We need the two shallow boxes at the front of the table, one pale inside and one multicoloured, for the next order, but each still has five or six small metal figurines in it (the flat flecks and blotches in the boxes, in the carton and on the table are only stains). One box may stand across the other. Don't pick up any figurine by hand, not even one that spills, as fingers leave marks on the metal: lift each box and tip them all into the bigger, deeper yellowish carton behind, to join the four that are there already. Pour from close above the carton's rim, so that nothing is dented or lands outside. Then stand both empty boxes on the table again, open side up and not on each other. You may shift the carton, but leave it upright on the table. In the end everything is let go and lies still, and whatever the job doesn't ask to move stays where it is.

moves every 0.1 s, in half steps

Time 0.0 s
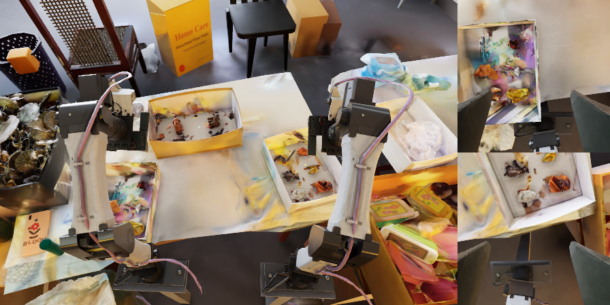C557 R564661356503589546600500493087 L426661360503587549600498497087

L503524488496498501487
L505550478490498503487
L504584466483494504479
L507604459479494506486
L508618451475494505478
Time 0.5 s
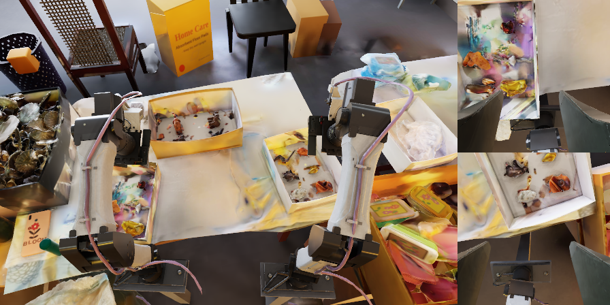C557 R564661356503589546600500493087 L427678354502593537600499498059

L506622452475492505485
L506622454475492507487
L506622454475492507495
L504598464479492506500
L501576472481492504500
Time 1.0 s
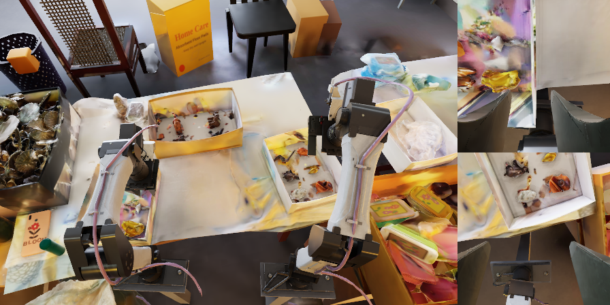C557 R564661356503589546600500493087 L429704344499599517600501502043

L501532494494496503500
L499506506502498502500
L499494512506500501500
L499494510506500501500
L499494510
L501494510
L499494510
L499494510
L499494510
L501494510
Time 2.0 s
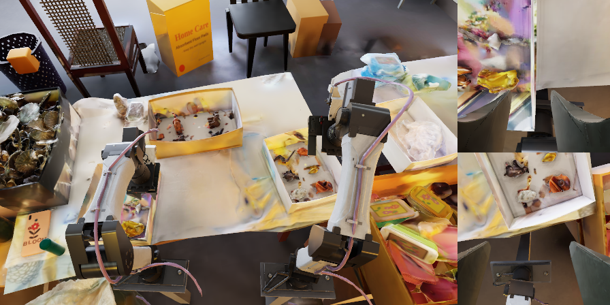C557 R564661356503589546600500493087 L429707343498599514600501503043

L499494510
L499494506
L499494506
L499494506
L499494506
L499494506
L499494506
L500494504
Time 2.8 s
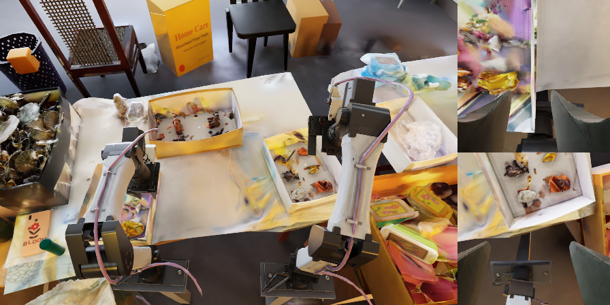C557 R564661356503589546600500493087 L429707344498599515600501503043

L500494504
L500494504
L500494504
L500496504
L500494504
L500496504
L500496504
L500496504
L500496504
L502522500494500501500
L503548494486498502500
L504584486474498501500
L503614478464498502500
L503600478468500500500
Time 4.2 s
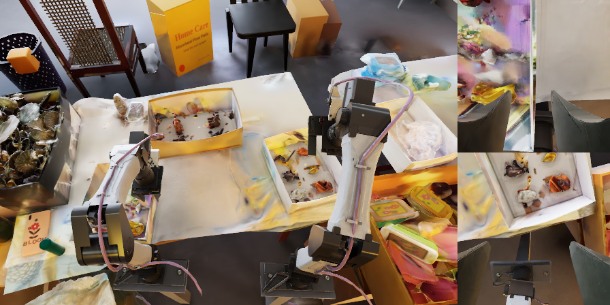C557 R564661356503589546600500493087 L429718345498600507600502504043

L503576476474500501500
L502542480484500500460
L502524484488500501460
L502516484490500501478
L502516484490498499500
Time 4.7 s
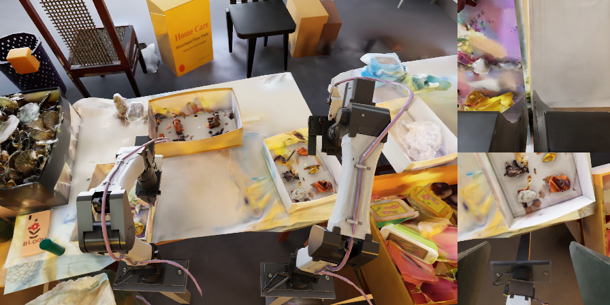C557 R564661356503589545600500493087 L429724344497600502600503503003

L502516484490498499500
L504516484490498499500
L494486501495498505498
L484458518503498512498
L480430528504498517498
L480414534504498519499
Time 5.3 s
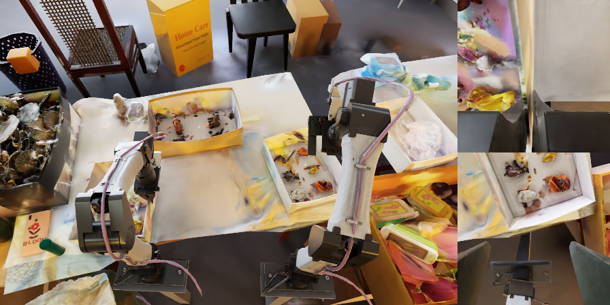C557 R564661356503589545600500493087 L428718346495600502600504504003

L478422530504500519498
L475438525504500521498
L479468509498500516498
L486488500497500510498
L486496500497500508498
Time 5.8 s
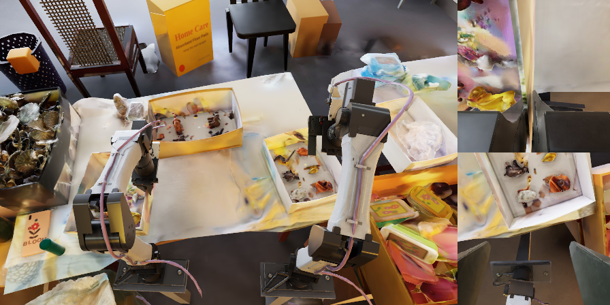C557 R564661356503589545600500493087 L428710349494600503600506504003

L486494498497500510498
L486494498497500510498
L484494498497500510498
L484494498497500510498
L484494500497500510498
L484494498497500510498
L484494498497500510498
L484494498497498510498
L484494498497498510498
L484494498497500510498
L484494500497500510498
L484494498497500510498
L491462505508500513498
L499430512520502517498
L515390528536504519498
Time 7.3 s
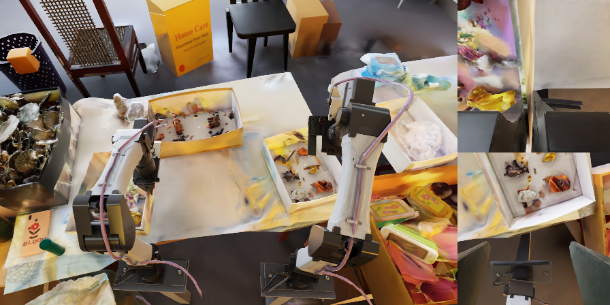C557 R564661356503589545600500493087 L431707349495600505600505503003

L524360547552506520498
L529362578556504521498
L530376596554500519498
L529392610548498518498
L530400620546496516498
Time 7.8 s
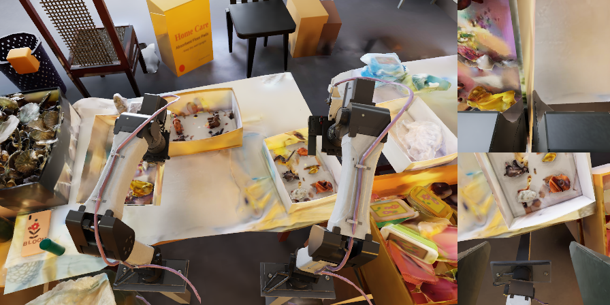C557 R564661356503589545600500493087 L442683365494592538600507500003

L533406629544496516498
L535404629545494514498
L535406629545494514498
L535408629545492514498
L537414627545490512498
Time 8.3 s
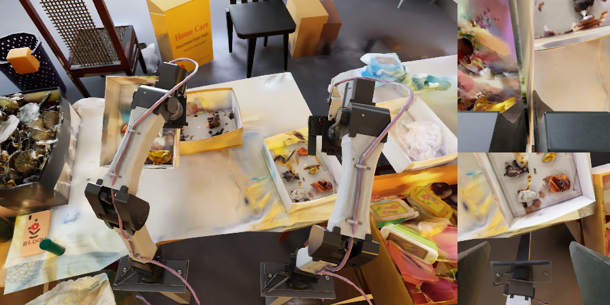C557 R564661356503589545600500493087 L455669391494580560600506502003

L540416630547490512498
L543420626551488510498
L543424624555488511498
L543442612555490513498
L538464599550488516498
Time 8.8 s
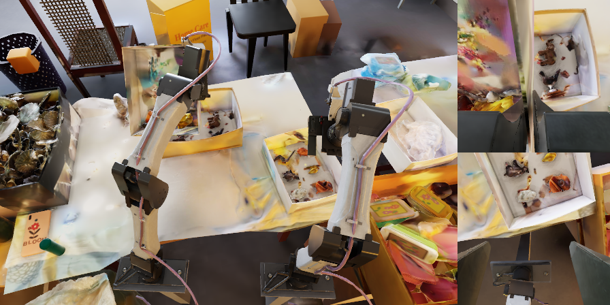C557 R564661356503589545600500493087 L471659419495555583600500506003

L532476585550486518498
L527490574548486520498
L522502563544486521498
L519502555543486523498
L519502543545488526498
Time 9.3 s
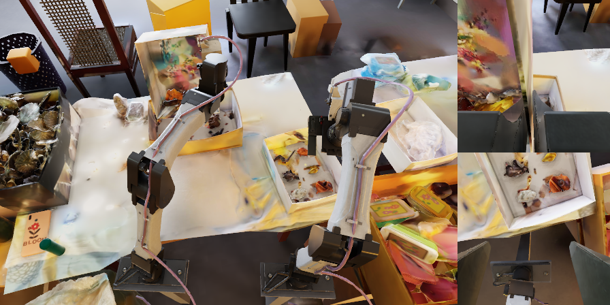C557 R564661356503589545600500493087 L482657437491519598599492510003

L518502534545490528498
L517504524542490531498
L518506518540492535498
L517504510540492537498
L520502504538494539498
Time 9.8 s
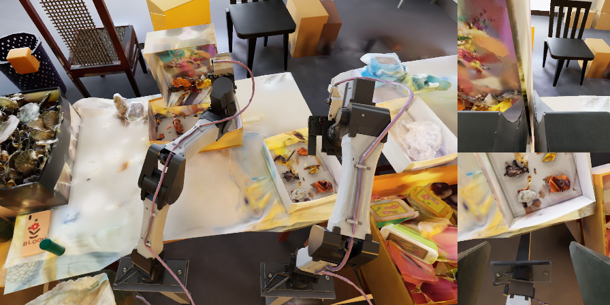C557 R564661356503589545600500493087 L487658443486481597599492513003

L526498499537496541498
L535494494539498541498
L539486491542498539498
L542478489544496538498
L543494495540492535498
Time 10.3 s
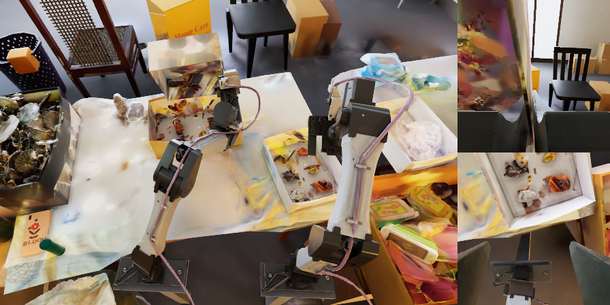C557 R564661356503589545600500493087 L490657442482451585598494517003

L545500497536490533498
L542506499526490531498
L538510499519492528498
L518516504508492519499
L501526508497492510499
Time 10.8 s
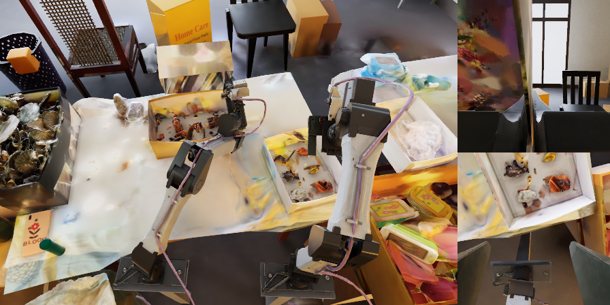C557 R564661356503589545600500493087 L492658442481438576597499523003

L499522508495496505499
L501516506497496506499
L505516507499498508499
L505514505499500508499
L507514507499500508499
L507514505499500508499
L507514505499500508499
L507514505499500508499
L507514505499500508499
L507514507499500508499
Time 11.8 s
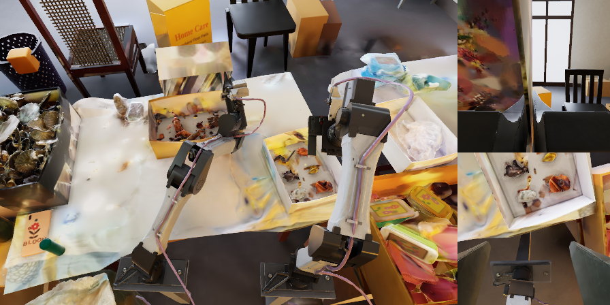C557 R564661356503589545600500493087 L492659442479439576597499525003

L507514507499500508499
L507510505499500508499
L508502503501500506499
L508498501
L508498501
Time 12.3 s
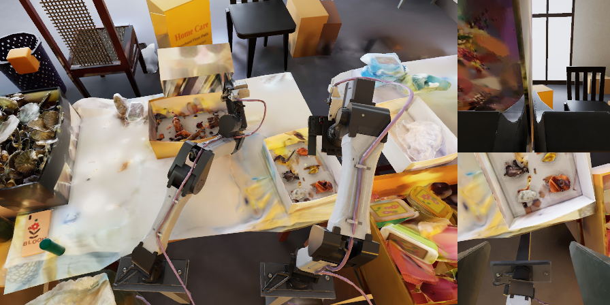C557 R564661356503589545600500493087 L492661442480439577597501526003

L506498501
L506496503
L506498503
L506498503
L506498503
L506496501
L508496501
L494488483490502499499
L480482463478500495499
L452472434457498489499
L429440405451494476499
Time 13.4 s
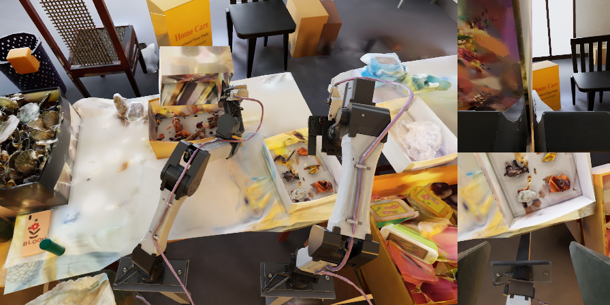C557 R564661356503589545600500493087 L488668439481458589596513526003

L405416386454490464499
L390420382457484458499
L385434387457482456499
L388442392459480455499
L394456394459480453499
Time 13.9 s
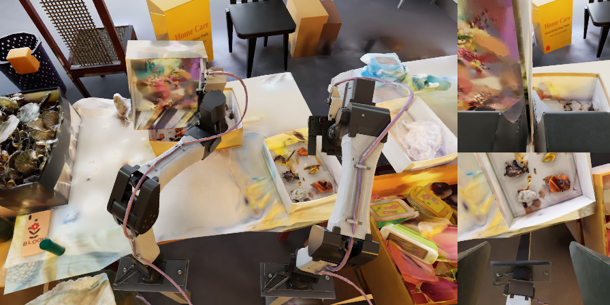C557 R564661356503589545600500493087 L470660416472506596595517527003

L400462399461478453499
L405464404468478452499
L413470407470478452499
L414496411465480455499
L416518413463480459499
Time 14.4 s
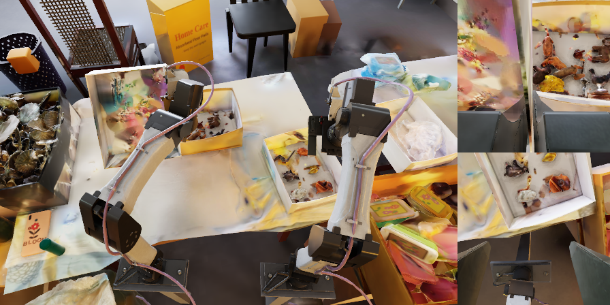C557 R564661356503589545600500493087 L449664394464550579593515533003

R512526516496496501489 L418558411456482462499
R527552529492492503489 L421586408450484468499
R546586552488482503482 L427596406447488471499
R554602567485474504488 L429608403443492475499
R559608574487468504482 L435622405441494475499
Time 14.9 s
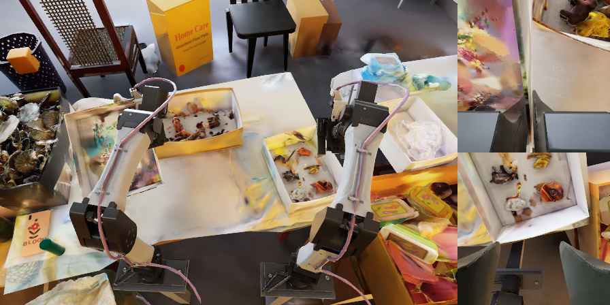C557 R573675365500592539600501498063 L431683376469582548591512539003

R559608574489464505488 L439630406436496476499
R561596580494462501482 L447634403432500476499
R564584586498462498488 L455636404433502474499
R565582591500464498493 L465640407435504474499
R569578595502464496500 L473636410437506474499
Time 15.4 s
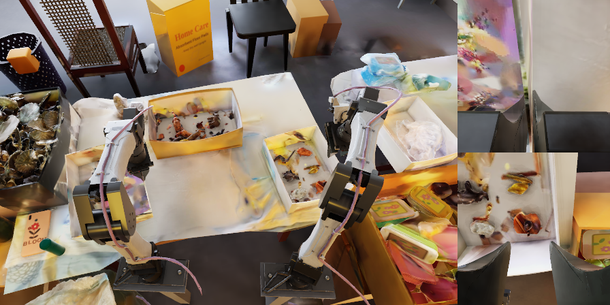C557 R587698380492595530599503516042 L421710359485599508592511537003

R555560577502470496500 L486614436456508482499
R541544559504474497500 L493592459477506491499
R520510537506482497500 L497558475492504497499
R505488523508488497500 L497538475492500501499
R502482518510492497500 L495524475490500501540
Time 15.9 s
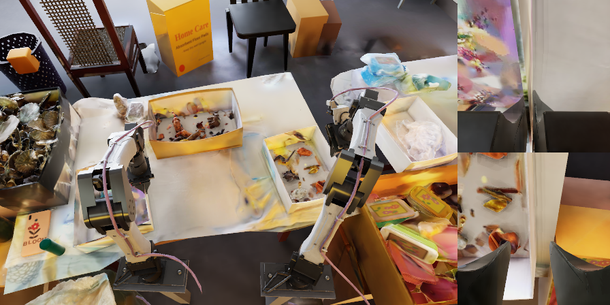C557 R592707387490596525596503526042 L420723355491600498594509533009

R500484516508494499500 L495520475490500501540
R500484514508496499500 L495518473490498501528
R500484514508496499500 L495514475492498501500
R502484514508496499500 L495514477492498503500
R502484514508496499500 L495512477492498503500
R502484514508496499500 L495512477492496503500
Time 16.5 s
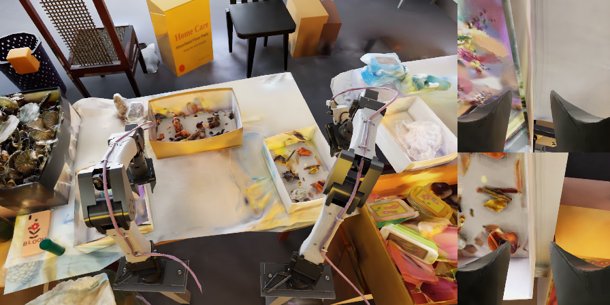C557 R592707387490596526596503527042 L420724355491600497594509532042

R500484514508496499500 L497478488498496500523
R500484514508496499500 L500442498504496499523
R500484514508498499500 L500400502506496501535
R500484514508498499500 L495370507512496501523
R503484512508498499500 L495384505512496503513
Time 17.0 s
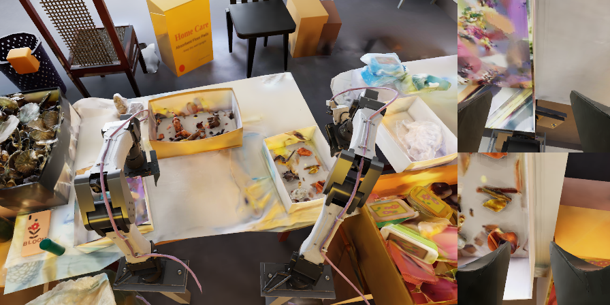C557 R592707387490596526596503527042 L420710355492600497594508532086

R503484512508498499500 L496412503510496503500
R500484514508498499500 L499460496502498502500
R500484514508498499500 L501488490498498502500
R501484512508498501500 L501498488
R503484512508498501500 L501498488
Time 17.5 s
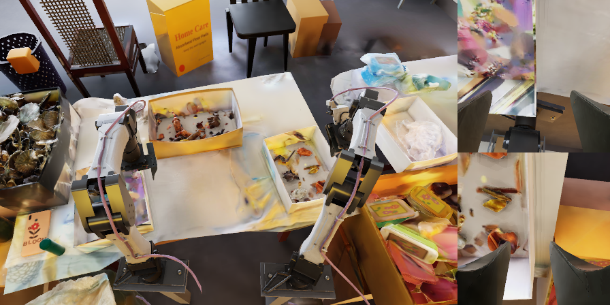C557 R592707387490596526596503527042 L420703356492600499594508532087

R500484514508498499500 L499498488
R500484514508498499500 L499498488
R501486512506498499500 L500498486
R503484512506498499500 L500498486
R503484512506498499500 L500498486
R501486512506498499500 L500498486
R501490510506498501500 L500498486
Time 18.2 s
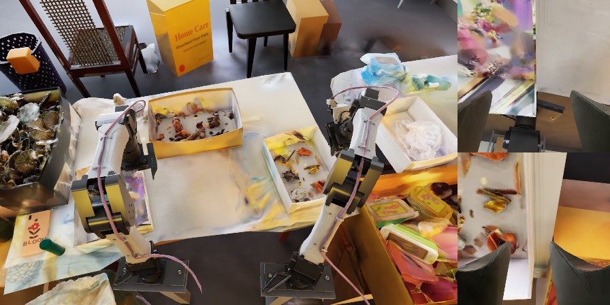C557 R592707387490596527596502527042 L420703356492600499594508532087

R501490508 L499498490
R501490508 L499498492
R499490510 L499498494
R499490510 L501498494
R499490510 L501498494
R499490510 L501498494
R499490510 L501498494
R499490508 L501498494
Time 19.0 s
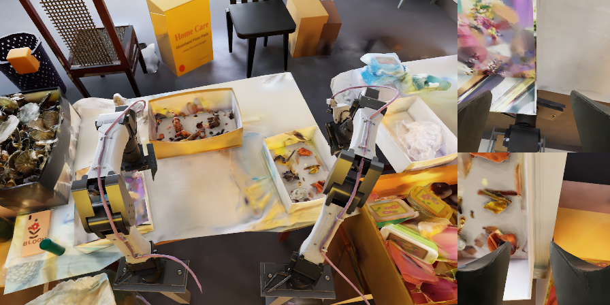C557 R592706388490596528596502528042 L420703355492600498594508533087

R499492506 L499498496
R500494504 L499500496
R501496504
R501496504
R501496504
R501496504
R501496504
R502496502
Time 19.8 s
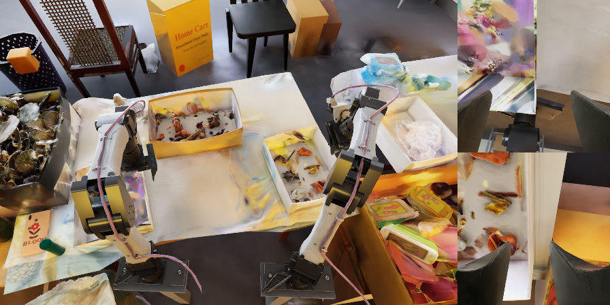C557 R592706388489595528596502528042 L420703355492600498594508533087

hold
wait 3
R496530498492500499500
R493560495484500498500
R494596487474500495500
R491630479463502493500
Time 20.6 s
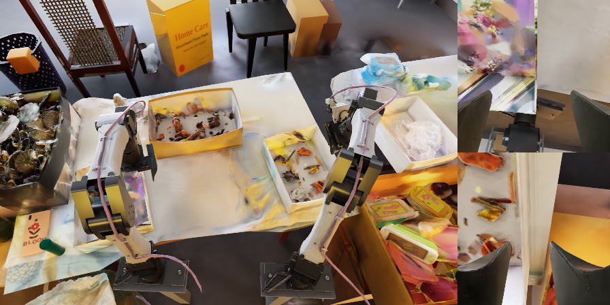C557 R593711390491596527596500529042 L420703355492600498594508533087

R489626472460502495500
R493604471466502494500
R497564473476504495460
R497538475484506496460
R494528479486504498479
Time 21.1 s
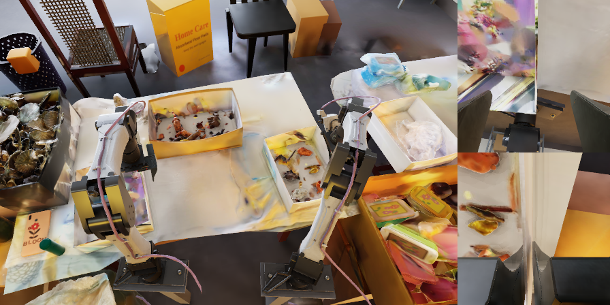C557 R592722390493598516595502530004 L420703354492600498594509533087

R497528477486504498500
R496528479488504499500
R496528479488504499500
R495496489494504503497
R494464497501504508497
R498432500501504510497
R496406501504504513497
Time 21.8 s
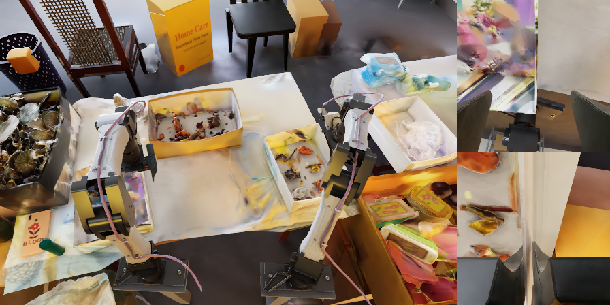C557 R592717389492599514595504530004 L420703354492600498594509533087

R493416505506504513497
R491438505506502513497
R490478499499502510497
R491504493493500505497
R491508491494502503497
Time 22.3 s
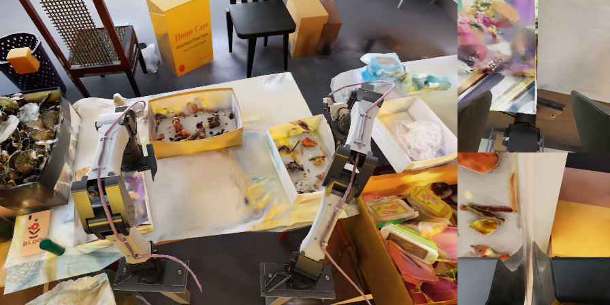C557 R593708390491598516596504529004 L420703354492600498594509533087

R491502491496502503497
R489498491
R489498491497502506497
R489498491497502506497
R487498490497502506497
R487498490497502506497
R487498488497502506497
R487498488497502506497
R487498488497502506497
R487498488497502506497
R487498488495502505497
R487498488497502506497
R491498493
R491498491
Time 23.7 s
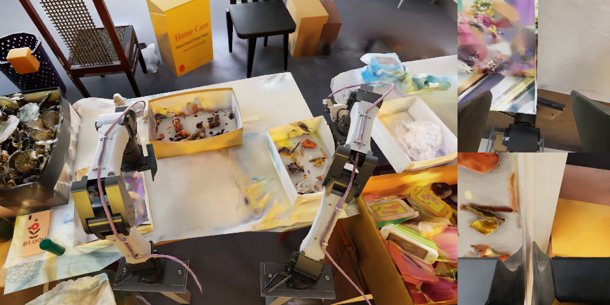C557 R593709389491599515596504529004 L420703354492600498594509533087

R491494493
R489494493
R491494495
R491494495
R491494495
R491494495
R491494495
R491494495
R472472513507500505497
R456448531517500508497
R428410558535502510497
R405378583551504514497
R381370582558504519497
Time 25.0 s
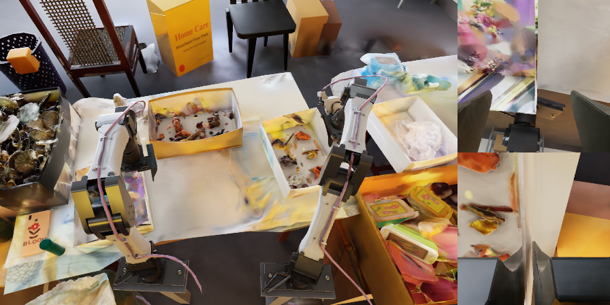C557 R585704397488596525595504531004 L420703354492600498594509533087

R370358577562504522497
R361338566562504524497
R354336557557502527497
R356350557551504524497
R361360551547506524497
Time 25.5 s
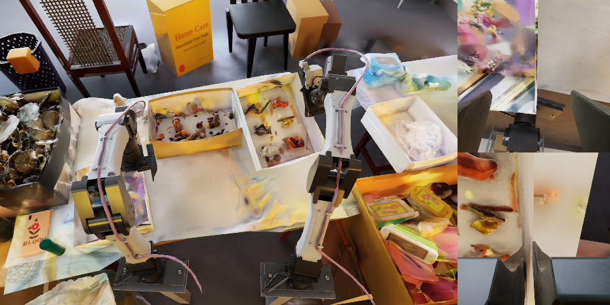C557 R561682413481580557594498534004 L420703354492600498594509533087

R361360549545508524497
R363348550549508524497
R365356548551512524496
R367372548551516526496
R368380544553518531496
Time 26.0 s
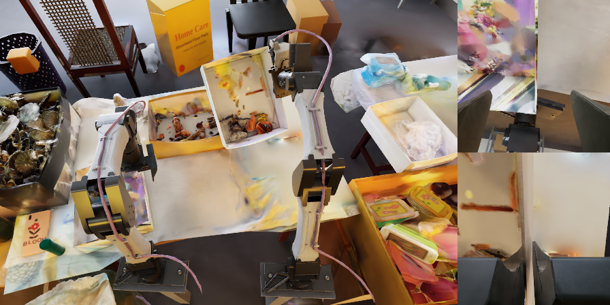C557 R532666428473558577593496536004 L420703354492600498594509533087

R371390536554520533496
R381400534556524533496
R392404529556526533496
R408428529555528531496
R419444532555528529496
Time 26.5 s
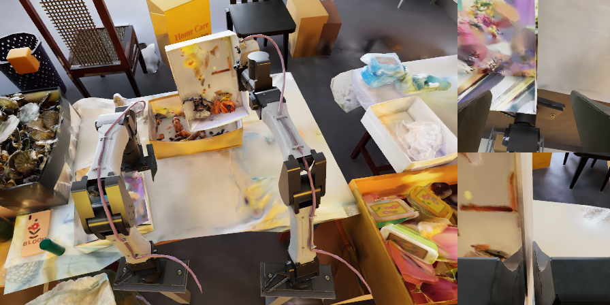C557 R503660439471521593595494531004 L420703354492600498594509533087

R440450527555528527497
R451456524555526527497
R463476522553524527497
R472492519549522524497
R479502507544518521497
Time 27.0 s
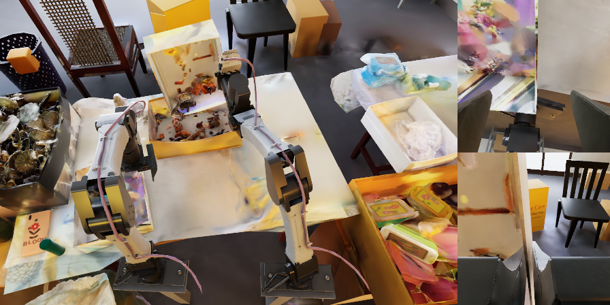C557 R489655444476478594597495524004 L420703354492600498594509533087

R488498501544516521497
R491486491546512522497
R488480482546506520497
R491476479548504520497
R491478477548502518497
